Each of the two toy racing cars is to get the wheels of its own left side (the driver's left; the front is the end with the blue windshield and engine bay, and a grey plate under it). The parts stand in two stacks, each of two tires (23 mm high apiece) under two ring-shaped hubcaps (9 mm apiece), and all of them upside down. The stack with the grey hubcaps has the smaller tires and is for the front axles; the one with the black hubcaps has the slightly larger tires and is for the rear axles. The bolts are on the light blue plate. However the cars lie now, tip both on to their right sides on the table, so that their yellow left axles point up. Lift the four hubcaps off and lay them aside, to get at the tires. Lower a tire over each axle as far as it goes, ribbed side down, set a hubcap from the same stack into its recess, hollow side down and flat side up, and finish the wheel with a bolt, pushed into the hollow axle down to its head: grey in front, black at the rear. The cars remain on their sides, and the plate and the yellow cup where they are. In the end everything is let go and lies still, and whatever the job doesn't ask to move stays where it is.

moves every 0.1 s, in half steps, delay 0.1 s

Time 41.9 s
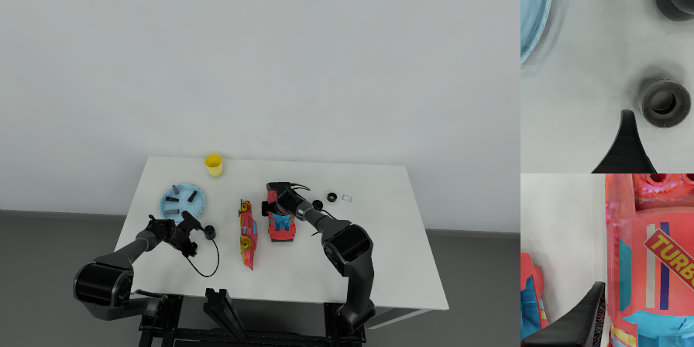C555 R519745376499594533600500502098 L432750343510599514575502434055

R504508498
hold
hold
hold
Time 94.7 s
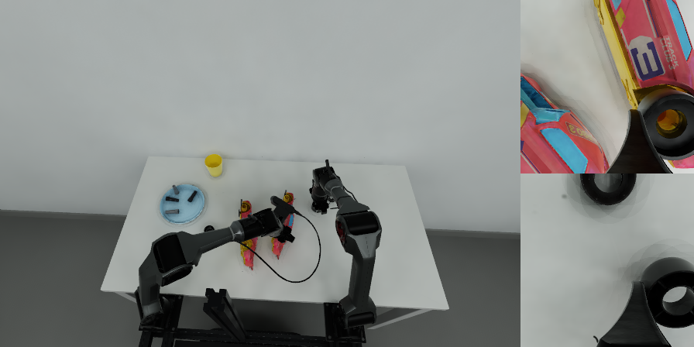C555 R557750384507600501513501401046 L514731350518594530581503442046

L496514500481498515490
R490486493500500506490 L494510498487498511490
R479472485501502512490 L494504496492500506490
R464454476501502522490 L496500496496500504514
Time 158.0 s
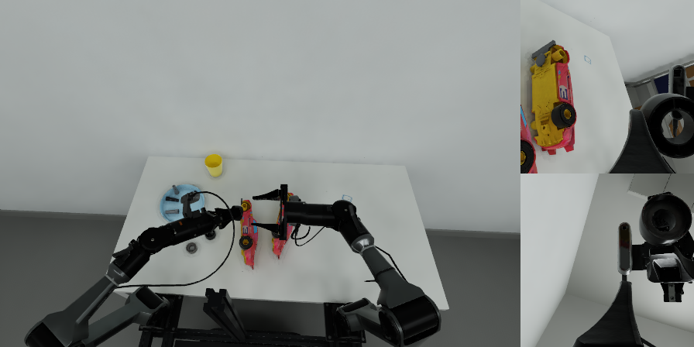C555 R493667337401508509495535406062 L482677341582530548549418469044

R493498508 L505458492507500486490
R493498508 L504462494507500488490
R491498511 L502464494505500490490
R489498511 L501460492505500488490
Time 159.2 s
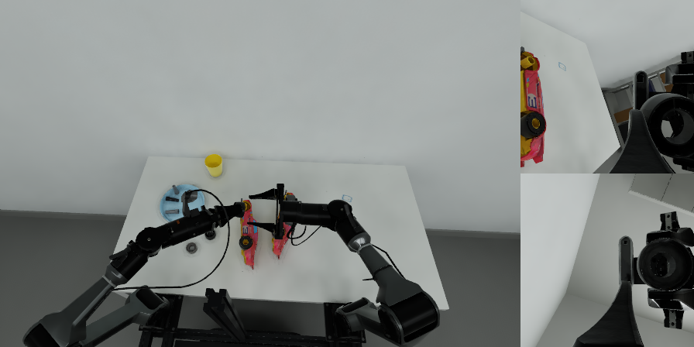C555 R491667338401508509494535407062 L484670339586520548539415466044

R496498504 L498482496
R498498504 L500490498
R498498504 L500496500
hold
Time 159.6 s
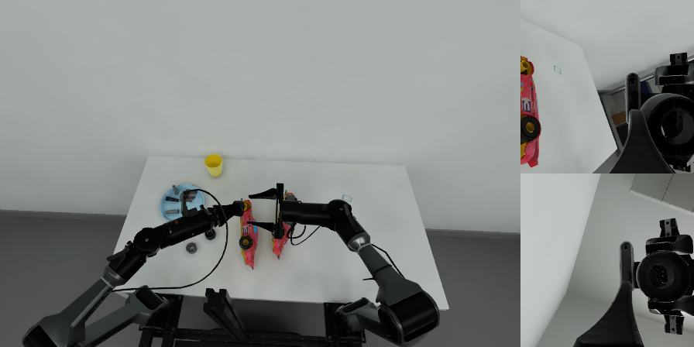C555 R491667338401508510494535407062 L484667339586518548538415464044

hold
hold
hold
R488502501500498500500
R480502503
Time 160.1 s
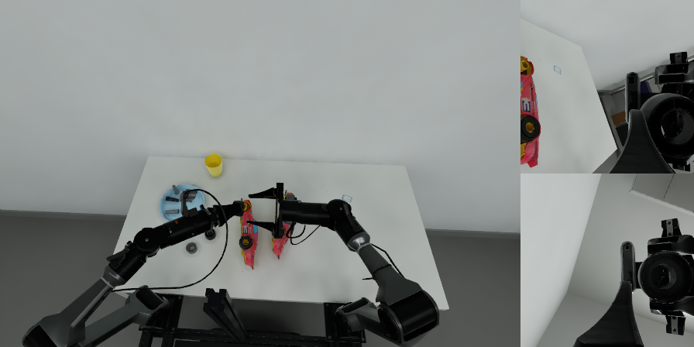C555 R491667338401508510494536407062 L484667339586518548538415464044

R476502503
R484502503
R486500503500498500500
R486500503
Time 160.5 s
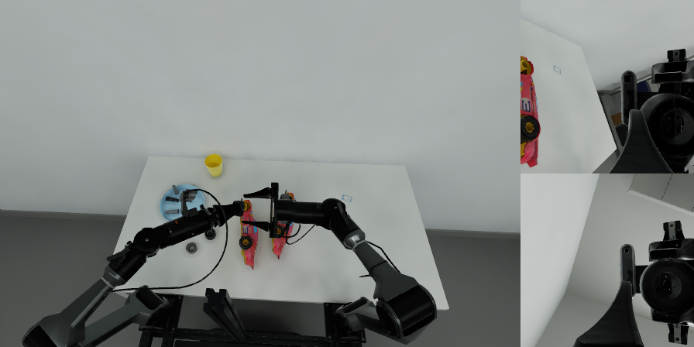C555 R487668339401508509495535407062 L484667339586518548538414464044

R484500501
R482502501
R482502501502500500500
R490500503
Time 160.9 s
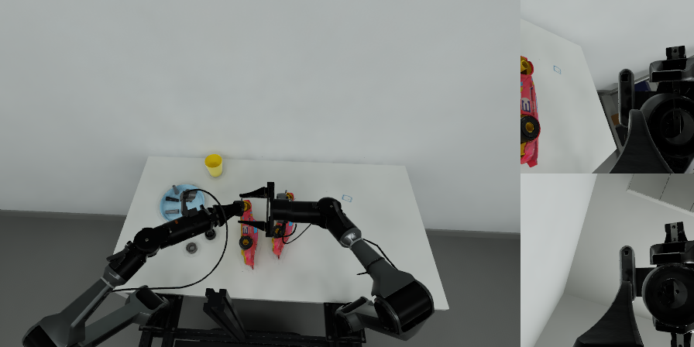C555 R484668339401508508496536407062 L484667339586518548538414464044

R496500502
hold
hold
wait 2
R500500500500500502471
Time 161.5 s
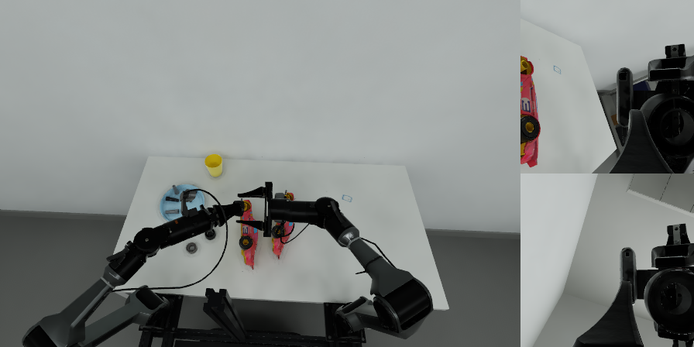C555 R483668339401508508496536407062 L484667339586518548538414464044

R500500500500500500471
R500500500500500500483
R500500498498500500489
R500500500498500500489
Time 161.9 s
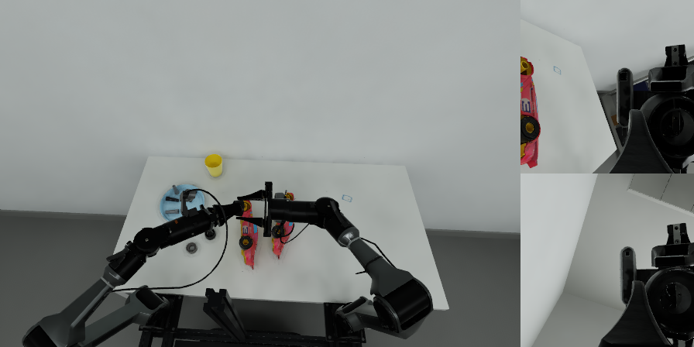C555 R483668339401508508495537407045 L484667339586518548538414464044

R500500500498500500489
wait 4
L500500498500500500519
L500500498500500500519
L500500500500500500513
hold
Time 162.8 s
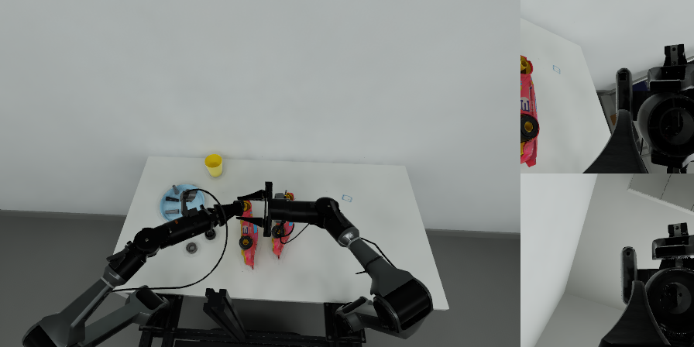C555 R483668339401508508495535407045 L484667338586518548537414465061

hold
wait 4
R510502499504498498490 L488500495
R520502499 L475498490
R520512501511496487490 L469520488499502510500
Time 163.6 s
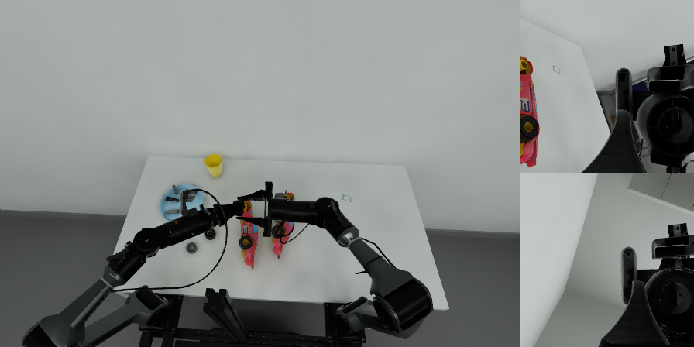C555 R484668340401508508495536407045 L483667339586517549537414465062

R520522501517492477490 L467546486495506522500
R510530501522490469490 L476578496490510535500
R504536504524488466490 L482598503489510543500
R500534504516490473490 L490582505490508535500
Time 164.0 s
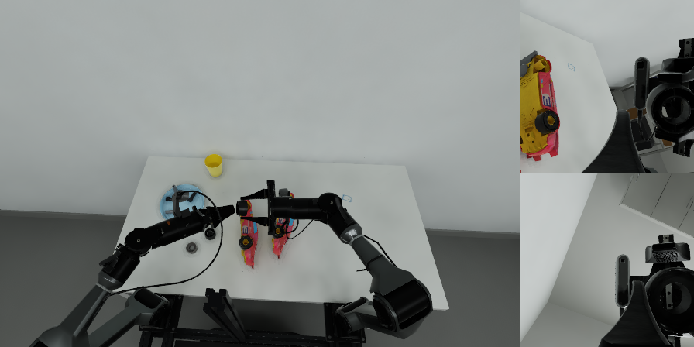C555 R486670341402518507502545411045 L478671338584525548545419463062

R498536504516490471490 L489586511488508537500
R498538504518490469490 L487594515486508539500
R498532502516492475490 L489580513488508533500
R498534506518492473490 L485580513488508535500
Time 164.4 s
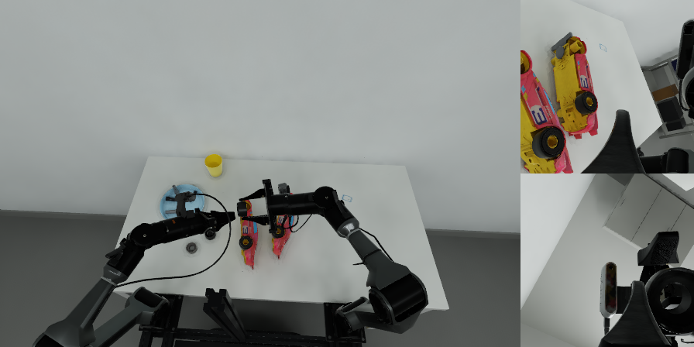C555 R486675342405531505512552415045 L477681339580540544557426464062

R499538510520492469490 L479584515488510539500
R501532510516494473490 L483570513490508533500
R501534512518494471490 L477574515490508535500
R501536516520494471490 L475580518490510537500
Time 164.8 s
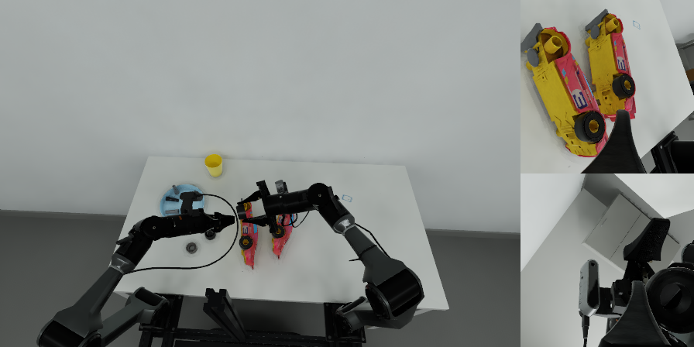C555 R485680343410544503525557422045 L474693342573557539569436465062

R501530514518496475490 L477566513492508531500
R501534516520496473490 L473572514490510533500
R501536518522494471490 L469578516490510537500
R501530518518496475490 L473568514490510533500
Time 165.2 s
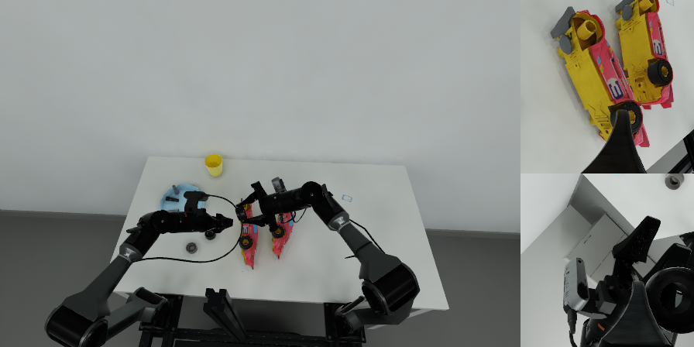C555 R485685344418557504538561430045 L470704346562571533578449464062

R503530520520496473490 L469570514490510535500
R503532522522494471490 L465574516490510537500
R503526520520496475490 L471566514490508533500
R503530522520496473490 L467570514490510535500
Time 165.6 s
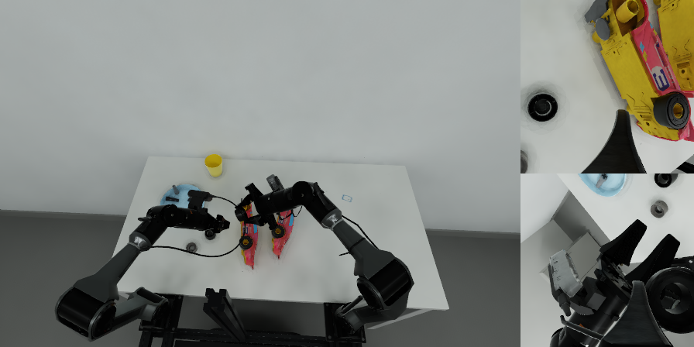C555 R484690346427568507551561439045 L465715349550582527584462462062

R501532522522494473490 L463574516488510537500
R501526520521496477490 L469564512490508531500
R503528522522496475490 L465568512488508533500
R504528526524494472490 L463572514488510535500
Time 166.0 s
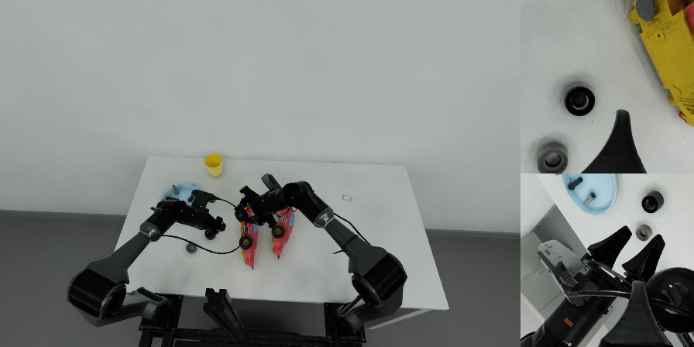C555 R484695348436576511561559447045 L460725352536591521588476458062

R503524524522496475490 L467564514490508531500
R504526526524494472490 L463568514490510533500
R502528528526494472490 L459570519490510535500
R501522524523496477490 L465560518494508530500
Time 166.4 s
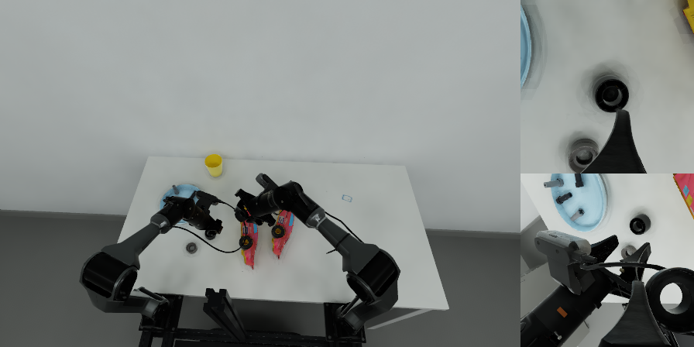C555 R484700351447583517572554457045 L455735354521597514588488454062

R502524528524494474490 L471550516496506524500
R502526530528492470490 L475542514495504520500
R500530534532490464490 L485528509497502514500
R500534534534490462490 L490518503499502510500
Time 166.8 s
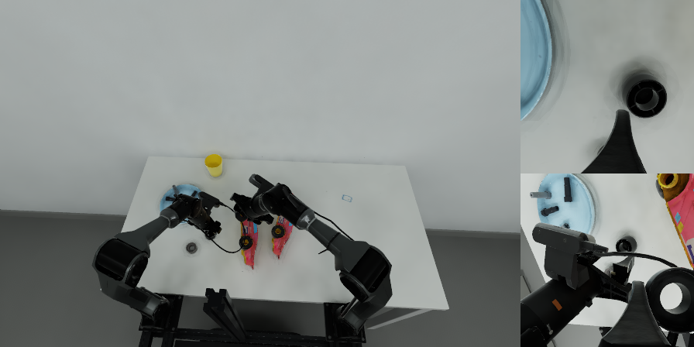C555 R484705354460588524582547467045 L450742357509599511587498451062

R500532536536490464490 L494508500
R500532536536490464490 L496506500
R498528536536490464490 L498506500
R498528536536490464490 L498506500
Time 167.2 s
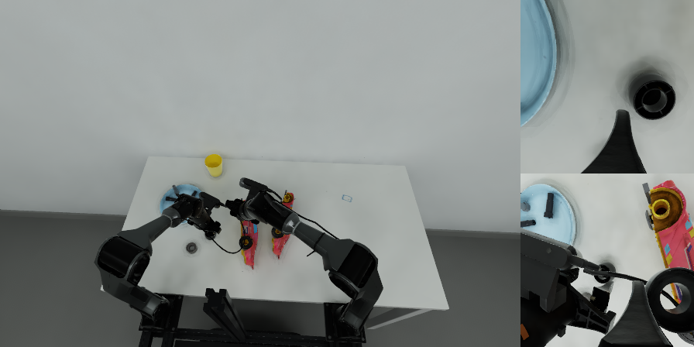C555 R484712358477590537592532480045 L450743357506599511586500450062

R498526536536488464490 L498504498
R498524536534488466490
R500514528525492476490
R502510528519496483490
